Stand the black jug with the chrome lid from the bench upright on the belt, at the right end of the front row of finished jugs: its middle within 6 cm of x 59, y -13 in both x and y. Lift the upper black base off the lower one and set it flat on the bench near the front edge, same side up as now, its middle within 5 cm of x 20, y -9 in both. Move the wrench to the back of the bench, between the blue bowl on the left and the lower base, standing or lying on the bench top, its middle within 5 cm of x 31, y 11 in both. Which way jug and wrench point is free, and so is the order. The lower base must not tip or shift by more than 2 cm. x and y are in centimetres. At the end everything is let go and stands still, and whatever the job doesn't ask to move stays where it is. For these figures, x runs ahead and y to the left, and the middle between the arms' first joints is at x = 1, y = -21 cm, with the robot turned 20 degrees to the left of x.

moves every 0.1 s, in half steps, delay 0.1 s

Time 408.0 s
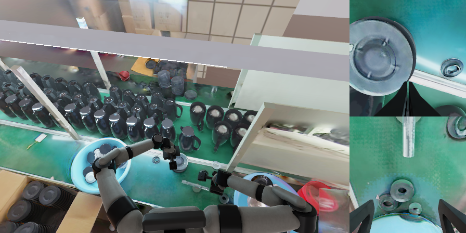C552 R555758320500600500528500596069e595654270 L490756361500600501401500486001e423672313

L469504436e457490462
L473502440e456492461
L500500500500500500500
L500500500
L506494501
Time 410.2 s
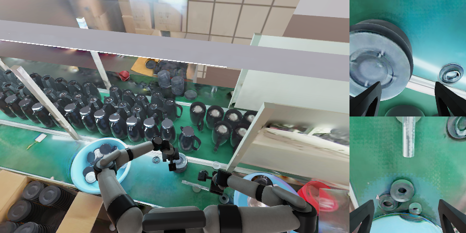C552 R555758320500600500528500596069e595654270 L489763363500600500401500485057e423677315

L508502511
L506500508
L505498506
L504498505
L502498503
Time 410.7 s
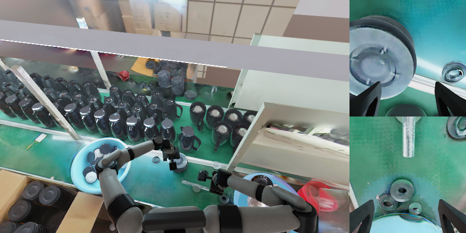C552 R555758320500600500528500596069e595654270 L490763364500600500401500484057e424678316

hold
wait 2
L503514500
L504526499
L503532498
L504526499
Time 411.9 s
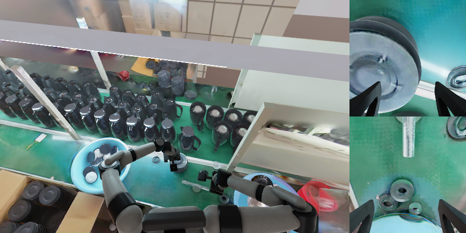C552 R555758320500600500528500596069e595654270 L491770365500600500401500485057e426682317

L500516497
L500512497
L499508498
L500506500
L500504500
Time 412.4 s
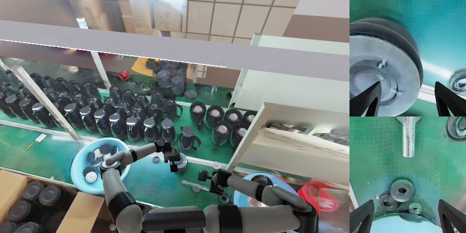C552 R555758320500600500528500596069e595654270 L491772365500600500401500485057e426683317

L502504499
hold
hold
hold
hold
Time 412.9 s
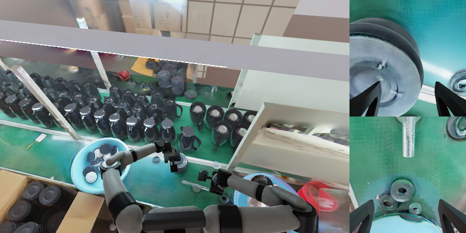C552 R555758320500600500528500596069e595654270 L491772365500600500401500485057e426683317

hold
L499500498500500500460
L499500498500500500460
L500500500500500500460
L500498500500500500476
L500498500500500500481
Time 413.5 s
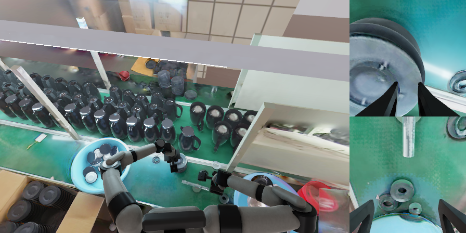C552 R555758320500600500528500596069e595654270 L491772364500600500401500485020e426683317

L500500500500500500481
L500500500500500500481
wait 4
L498494501
L498490501
L500482500
L500472497
L500462500
L498456501
L498450501
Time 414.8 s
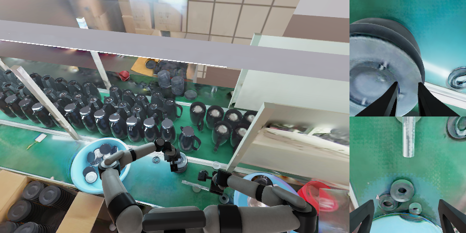C552 R555758320500600500528500596069e595654270 L491767364500600500401500485020e425680316

L498446501
L492446486
L486446471
L474470449
L463494438
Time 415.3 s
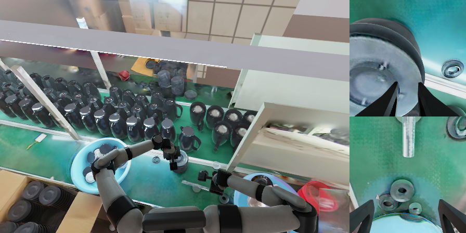C552 R555758320500600500528500596069e595654270 L492756362501600501401502486020e422673314

L464506435e456490461
L469504438e457492460
L468502441
L469506438
L468504441
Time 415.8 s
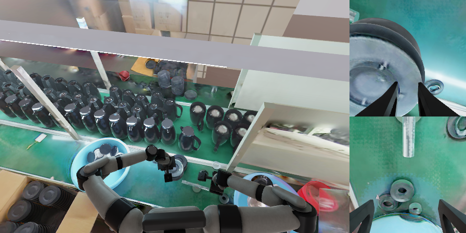C552 R555758320500600500528500596069e595654270 L483756344500600500401500485020e412669303

L470502440
L470504440
L471510442
L471514444
L472518443
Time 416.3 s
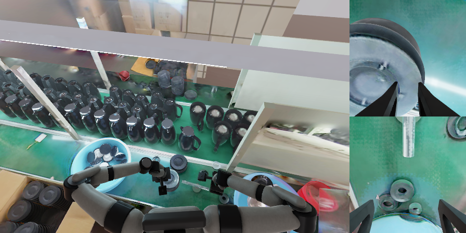C552 R555758320500600500528500596069e595654270 L477758330500600500401500485020e406665294

L480534457
L484550469
L488554471
L494534479
L499528496
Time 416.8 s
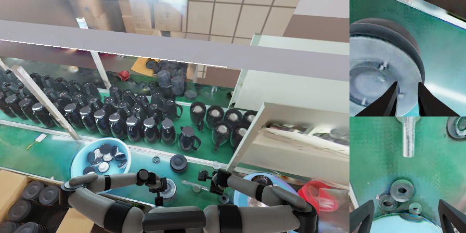C552 R555758320500600500528500596069e595654270 L472768318500600500401500485020e403667289

L500532503
L499536498
L502528493
L503522498
L502518499
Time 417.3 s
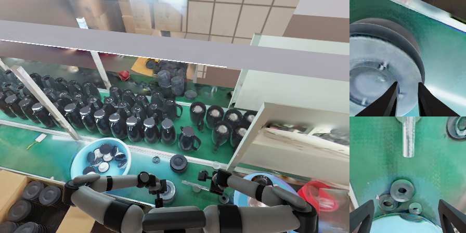C552 R555758320500600500528500596069e595654270 L472774318500600500401500484020e404671291

L502516499
L502514499
L502514499
L502514499
L502512499
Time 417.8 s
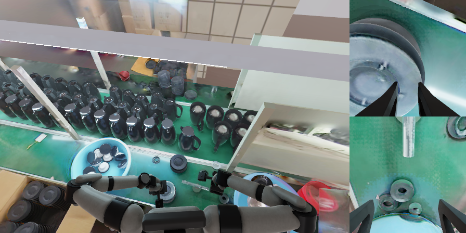C552 R555758320500600500528500596069e595654270 L472778318500600500401500484020e404673293

L500508500
L500504500
hold
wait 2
L502502499500500500517
L502502499500500500517
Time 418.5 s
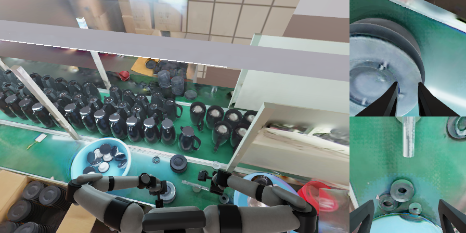C552 R555758320500600500528500596069e595654270 L472779318500600500401500485021e404674293

L499500498500500500515
hold
hold
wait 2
L500470500
L500440500
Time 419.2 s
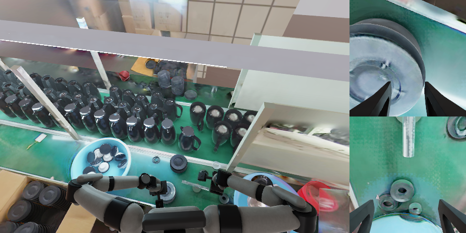C552 R555758320500600500528500596069e595654270 L472779318500600500401500485035e404673293

L498448501
L488448507
L481440502
L479424506
Re490488503 L467428512504498502500
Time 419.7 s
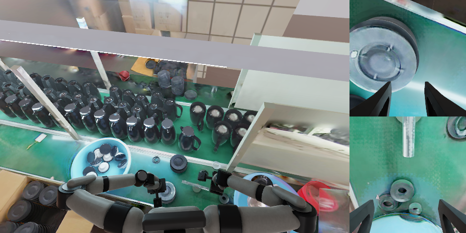C552 R555758320500600500528500596069e595654270 L471767317501600500401501485035e403666287

Re490486503 L456434508504498502500
R499496508 L450436510504498502500
R478502517 L447444512506498501500
R460514507 L440452513507498502500e504462432
R446516508 L437456512506498501500e506466435
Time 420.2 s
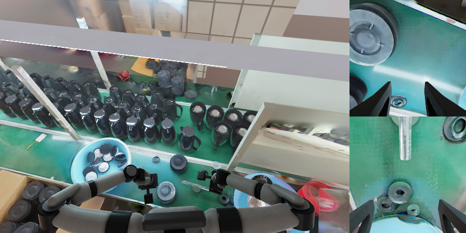C552 R552759321500600502528498596069e593654273 L460751319499600504401500486035e401654271

R449524506 L434460515506498501500
R454530505 L432464516507498500500
R458534504e477522572 L431466514507498500500
R470542503e475522564 L426464518508498501500
R481550502 L428466517507498502500
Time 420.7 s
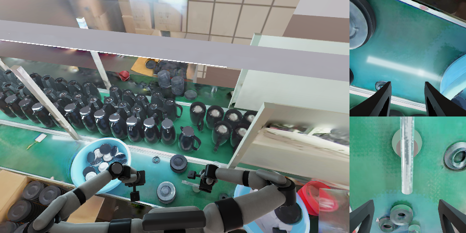C552 R540764325500600501528499596069e591661290 L444742321500600507401501486035e402649257

R488556497 L429466516507498502500
R494536495 L431466514508498501500
R498512497 L429464516508498501500
L434466515507498502500
R504498502 L457478510
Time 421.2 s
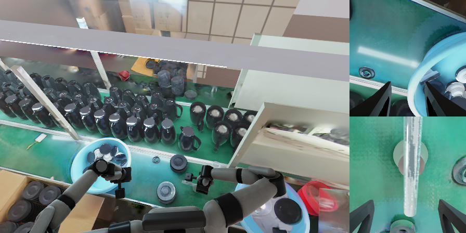C552 R538773324500600500527500596069e589667298 L427735325498599513401500485035e403648249

R504498502 L468482507503500500500
R504498502 L468482507504502499500
R504500499 L463480510
R505502496 L472484506
L478486507
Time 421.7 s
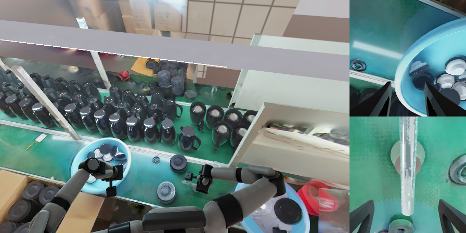C552 R538772325500600500527500596069e589666298 L419731326498599515401500486035e403648247

L481488504503498500500
L485490504
L487490502
L486490505
L486492505504500502500
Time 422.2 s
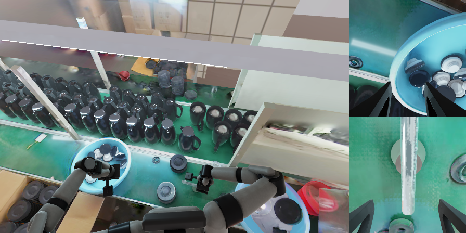C552 R538772325500600500527500596069e589666298 L415730326498599516401501485035e403648246

L488492504
L491492502
L495492504
L497494502
L497494502
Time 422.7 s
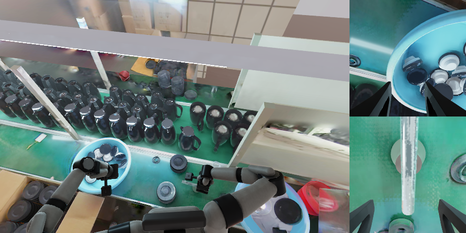C552 R538772325500600500527500596069e589666298 L413729327498599517401500485035e403648246

L497494502
L497494502
L497496502
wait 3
R498518501
R498532501
R499538498
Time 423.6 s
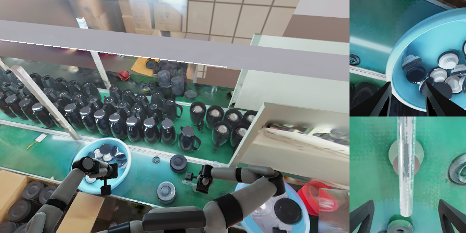C552 R538774325501600501528499596069e588667299 L413728327497598517401500485035e403648245

R499530498
R500524500
R500520503
R500516503
R500514503
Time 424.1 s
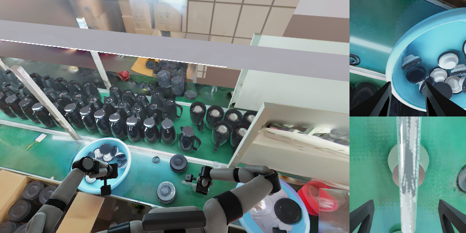C552 R538780325500600499528501596069e588672302 L413728327497598517401500485035e403648245

R501512504
R501512504
R501512504
R500510503
R500504503
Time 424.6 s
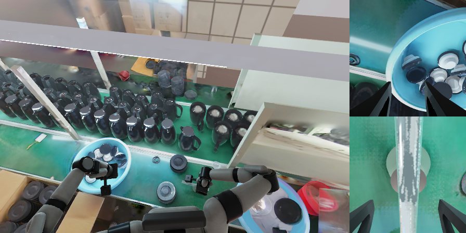C552 R538783325500600499528501596069e587674302 L413728327497598517401500485035e403648245

R498502504
R499500506
R501500504
R501500504
hold
hold
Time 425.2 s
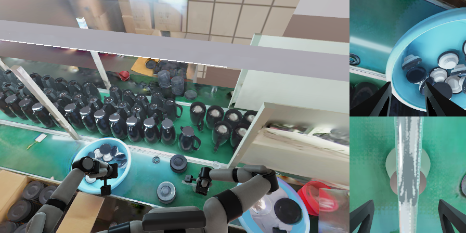C552 R538784325500600500528500596069e587674303 L413728327497598517401500485035e403648245

hold
hold
R501500502500500500460
R500500500500500500460
R500500500498500501460
R500500500498500501464
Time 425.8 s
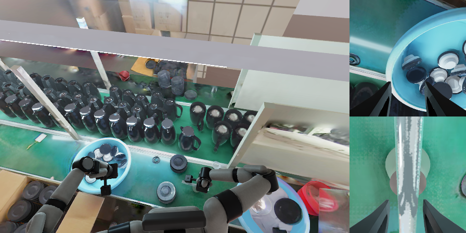C552 R538784325500600500527500596027e587674303 L413728327497598517401500485035e403648245

R500500500498500501481
R499500498498500501482
R499500498498500501482
hold
R499466498
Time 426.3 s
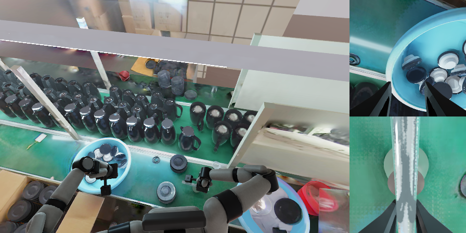C552 R538784325500600500527500596019e587673302 L413728327497598517401500485035e403648245

R499434498
R484404512503490500490
R470396523503482498490
R448420531504472499490
R438448541507466500490
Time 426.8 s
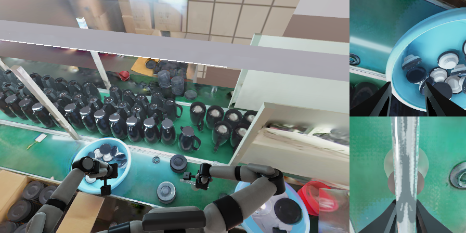C552 R534768326500600497520503598019e586664299 L413728327497598517401500485035e403648245

R450476527504474499490
R449486526502474499490
R442492533502466499490
R454492532506474501490
R445492526504474502490
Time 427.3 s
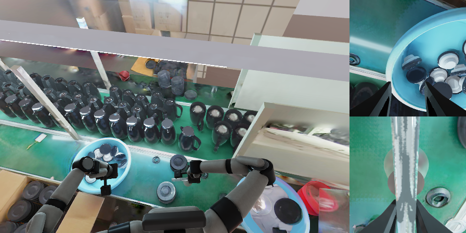C552 R521763332500600498495502600019e579661307 L413728327497598517401500485035e403648245

R443494530503470500490
R449492526504474502490
R448492524503474500490
R443494530502468499490
R449494528506474501490
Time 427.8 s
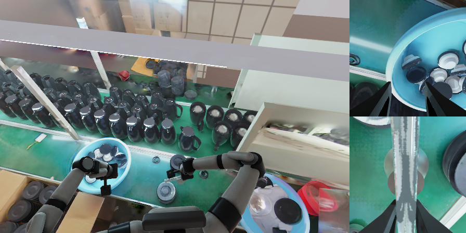C552 R510764337500600498473502596019e571660313 L413728327497598517401500485035e403648245

R448492521503474500490
R442494529503468500490
R450492527506476501490
R447492522503476500490
R439494528503468500490
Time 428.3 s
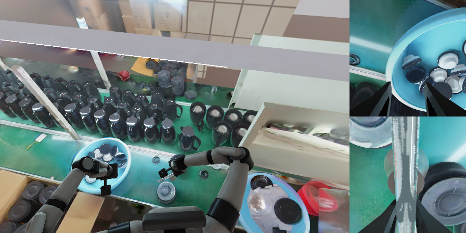C552 R499764342500600498452502588019e561660318 L413728327497598517401500485035e403648245

R447492530504474502490
R442490523502474503490
R439492528503468500490
R450492527504478502490
R441490522502476503490e474516515
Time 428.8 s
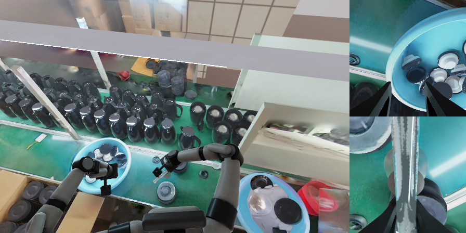C552 R487763348501600499433501574019e553661322 L413728327497598517401500485035e403648245

R436496525501468502490e466522518
R448496524501478502490
R443492518501476502490
R435494524501468502490
R445492524502476503490
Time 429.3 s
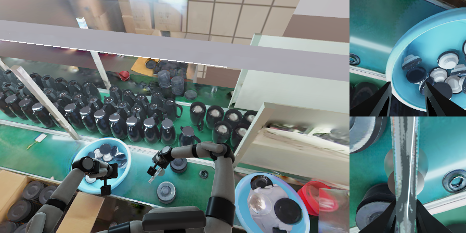C552 R475764353501600499418502557019e545664325 L413728327497598517401500485035e403648245

R443492518502476503490
R437496522500468500490
R444494522502478503490
R439498516501478504490
R436510521500470503490
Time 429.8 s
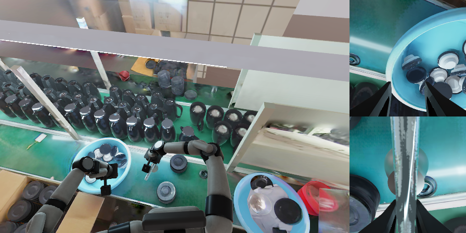C552 R463763359501600500407501537019e536669327 L413728327497598517401500485035e403648245

R446506521500478503490
R449520508500480503490
R450540510500478503490
R450546513500480503490
R461524502498488504490
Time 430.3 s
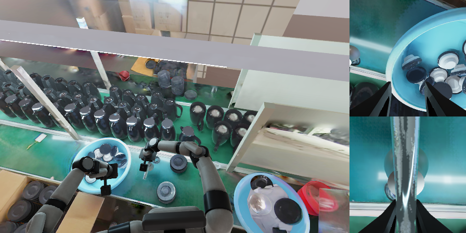C552 R454771365502600500402502517019e525678329 L413728327497598517401500485035e403648245

R469518496499494506490
R479524498
R484530502
R483524498
R482518496
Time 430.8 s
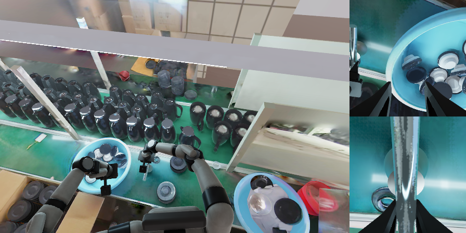C552 R451779365502600499401502514019e520685328 L413728327497598517401500485035e403648245

R482514496501496504490
R486512498
R489508498
R486506498
R486506498
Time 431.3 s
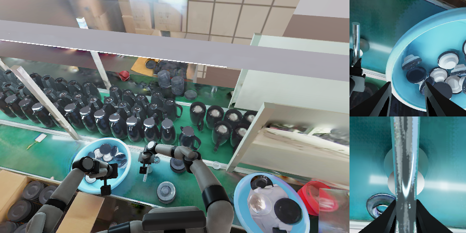C552 R451782365501600499401502513019e518688328 L413728327497598517401500485035e403648245

R486506498
R486504498
R487502500
R489502498
R490502497
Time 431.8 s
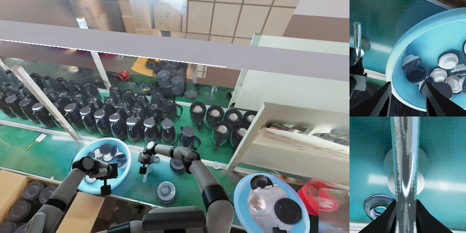C552 R450783365502600500401502512019e517688327 L413728327497598517401500485035e403648245

R490502497
R490502497
R492502496
R495502496
R495502496
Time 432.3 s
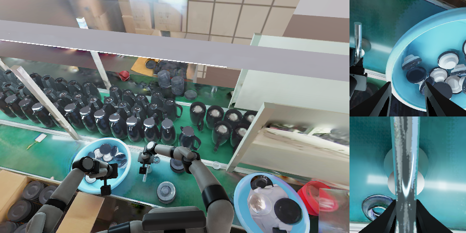C552 R450783365501600500401501512019e517688327 L413728327497598517401500485035e403648245

R495500496
R496500498
R496500498
R498502497
R498502497
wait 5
R496500498
R496500498500500500527
R498502497500500500527
R499500498500500500523
R503496508502500499505
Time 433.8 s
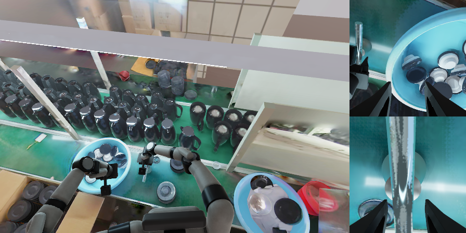C552 R448784364499600499401499511040e517689327 L413728327497598517401500485035e403648245

R505498506
R504498505
R502498503
R502454496
R502410486
